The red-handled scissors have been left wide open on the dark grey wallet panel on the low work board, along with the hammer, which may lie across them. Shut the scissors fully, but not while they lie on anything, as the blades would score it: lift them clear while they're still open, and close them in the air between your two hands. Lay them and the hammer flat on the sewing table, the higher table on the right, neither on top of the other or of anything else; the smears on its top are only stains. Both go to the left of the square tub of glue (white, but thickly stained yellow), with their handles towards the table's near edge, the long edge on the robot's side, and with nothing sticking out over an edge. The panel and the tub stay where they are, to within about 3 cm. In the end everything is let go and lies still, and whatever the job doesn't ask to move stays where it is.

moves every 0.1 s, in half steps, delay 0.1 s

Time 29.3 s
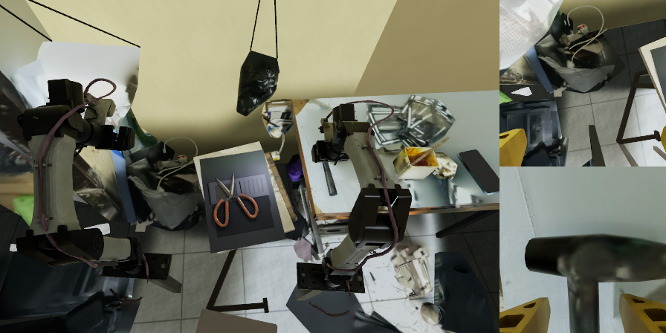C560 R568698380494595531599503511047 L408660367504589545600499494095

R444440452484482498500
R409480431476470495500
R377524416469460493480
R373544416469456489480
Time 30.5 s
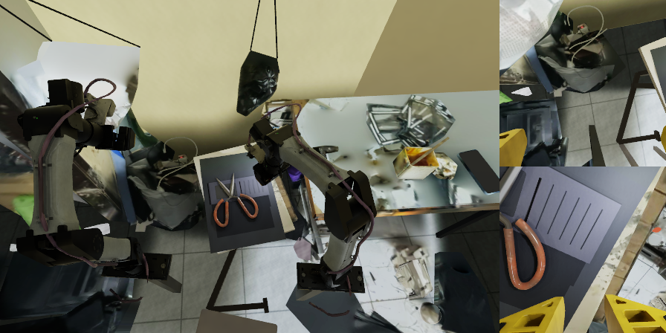C560 R517709361492600506575502566027 L408660367504589545600499494095

R435586462490466480500
R457560474494474485500
R481526491499486492500
R497508497501492493500
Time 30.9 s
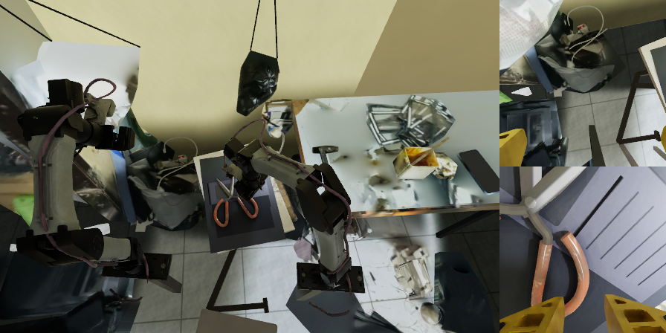C560 R504722355498600498562502578027 L408660367504589545600499494095

R505504496499496492500
R510506494499498492500
R511506491496498491500
R513508488496498491500
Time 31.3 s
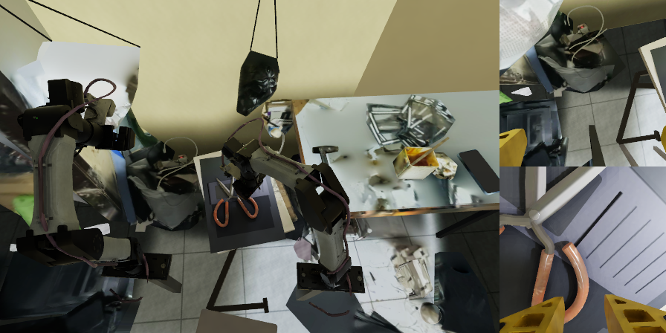C560 R503722356497600500561501579027 L408660367504589545600499494095

R513508488495498489500
R513508488495498489500
R513508488496498491500
R514510488495498489500
R516510487495498489500
R516510487495498489500
R514510488495498489500
R514510488495500489500
R516510487495500489500
R516510487495500489500
R515510485495500489500
R514510486495498489500
R514510486495500489500
R515510485495500489500
R514510486495500489500
R514510486495500489500
R514510486495500489500
R514510486495500489500
R515510485495498489500
R517518482494498492500
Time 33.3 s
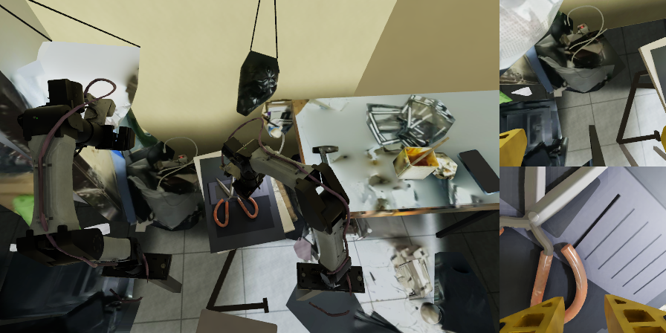C560 R503722357498600501561501580027 L408660367504589545600499494095

R516526481494498492500
R518540480495496493500
R518550480495496493500
R513552484496496495500
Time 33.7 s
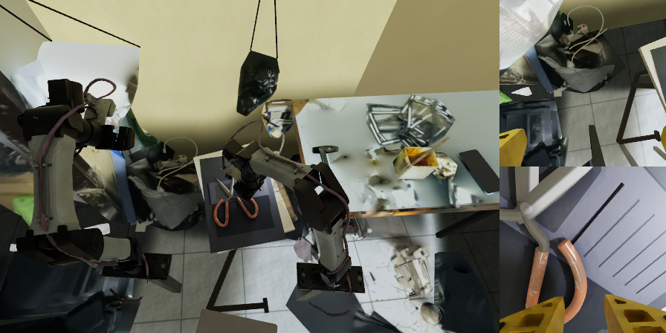C560 R505724355500600500560500580027 L408660367504589545600499494095

R508548488
R505542491
R505536491
R505526491
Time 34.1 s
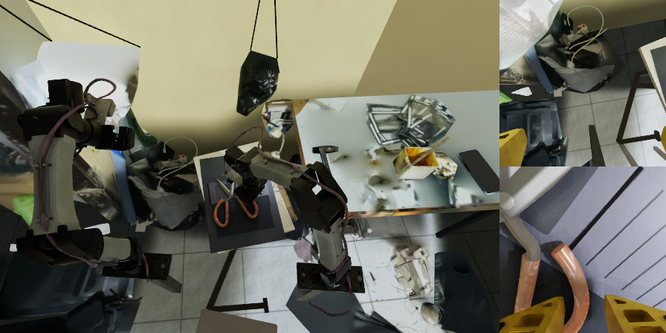C560 R506730354500600499560500580027 L408660367504589545600499494095

R505518491
R507514491
R508514488
R510514487
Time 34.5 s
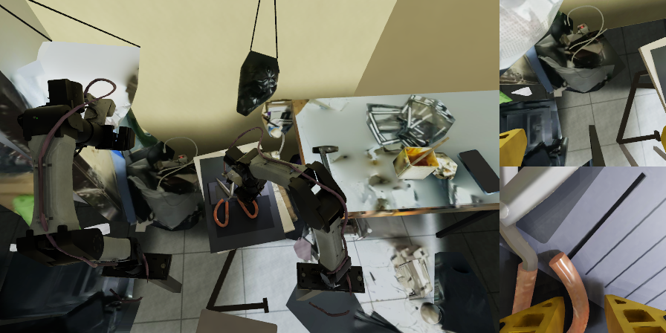C560 R505731355499600500560500580027 L408660367504589545600499494095

R510514487498498494500
R510514487498498494500
R510514487496498495500
R509512485496498495500
R509512485496498495500
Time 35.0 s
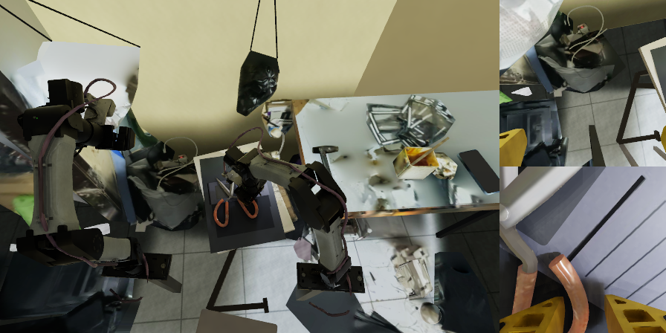C560 R505731355499600500560500580027 L408660367504589545600499494095

R512512487496498495500
R512512487496498495500
R512512487496498495500
R512512487496498495500
R512512487496498495500
R508510488498498494500
R505506491
R505506491
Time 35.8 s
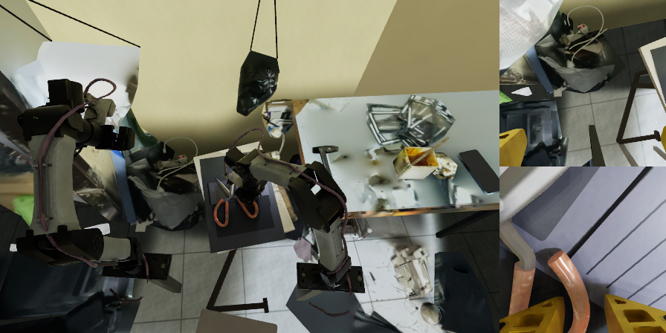C560 R506732354500600500560500580027 L408660367504589545600499494095

R505506491
R505506491
R505506491
R505506491
R503506492497498499474 L511508495498502494463
R503506492497498499474 L520516492497504486463
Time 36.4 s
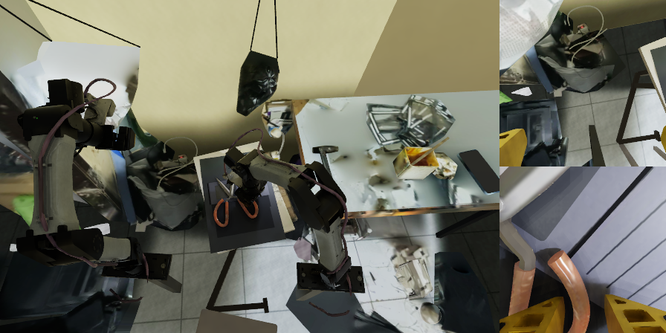C560 R506732354500600500559500580020 L408660367504589545600499494086

R506506493497500497488 L551536481489508468480
R507506495497500497488 L575550472487512451500
R507506495497500497488 L595556463486514441500
R507506495 L605554461488514434500
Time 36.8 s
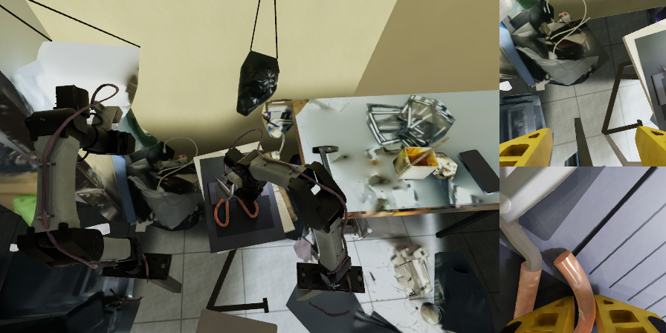C560 R505732354500600500559500580013 L414668364517591537598485491058

R507492495 L609550464489514431500
R507480495 L610546468488516429500
R507446497 L614546468489516427500
R506410500498502496490 L619544469489518425500
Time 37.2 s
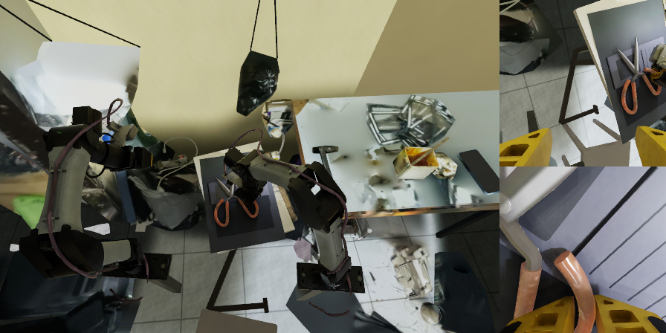C560 R506732354501600499559500580013 L427679357546585526589455490058

R505370513500508500490 L617540469489516425500
R498340527503512503490 L614534473490516424500
R503330529504518505490 L617532480490516424500
R512332525502520504490 L619530486492514421500
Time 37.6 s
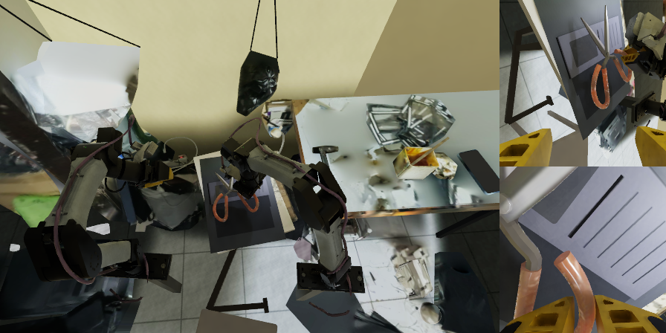C560 R504718356503600499560499580013 L444691350573567513568427491058

R524386512498520501490 L620522498492514423500
R526438500495516498490 L616518509491512426500
R524486490492512497490 L605506520495510440500
R517500493495508498490 L596496523499508451500
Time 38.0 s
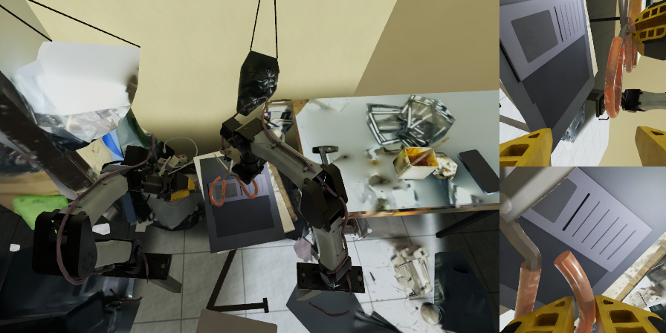C560 R505703360501600500565499576013 L461701347591541503541409496058

R511498500498508501490 L586482525505504465500
R506494504499508503490 L579478524508502477500
R501486508502508506490 L560476521508500484500
R501486508502508506490 L543482519507496491500
